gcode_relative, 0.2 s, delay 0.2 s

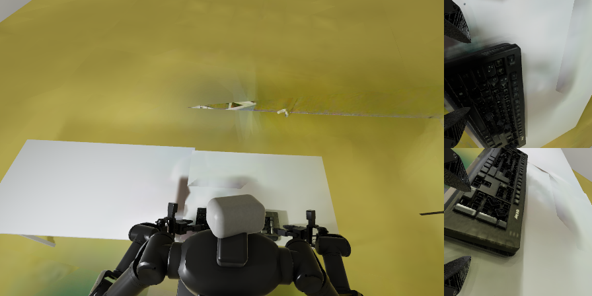R 264 -286 57, 36 68 -64, 35 -73 -58, 92. L 267 147 55, 37 -68 -63, -35 -73 58, 92. Camera -111 40 1378, 56 0 -83, 4 -100 3

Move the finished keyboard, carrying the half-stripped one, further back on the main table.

T1 G91 G1 X0.3 Y11.1 Z-4.3
T2 G91 G1 X0.2 Y-10.9 Z-4.4
